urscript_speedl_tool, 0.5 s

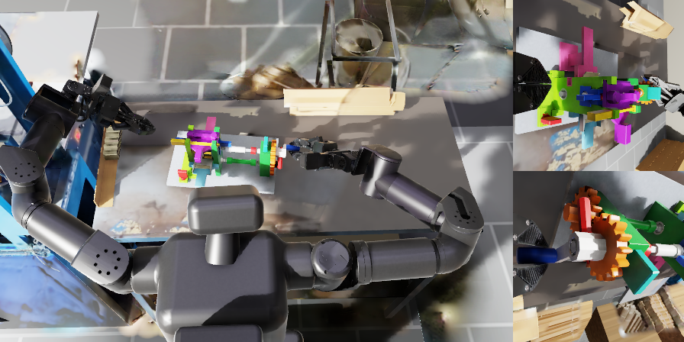R 119 1177 804, -59 56 58, 6 -69 73, 19. L -332 1107 826, 82 57 -8, -9 0 -100, 0. Camera 1276, 0 85 52, 100 0 0

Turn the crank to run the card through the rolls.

speedl(in_tool([0.015, 0.031, -0.019, 0.02, 0.01, 0.00]), a=5) # right
rq_move(243) # right
speedl(in_tool([0.000, 0.000, 0.000, 0.00, 0.00, 0.00]), a=5) # left
rq_move(255) # left
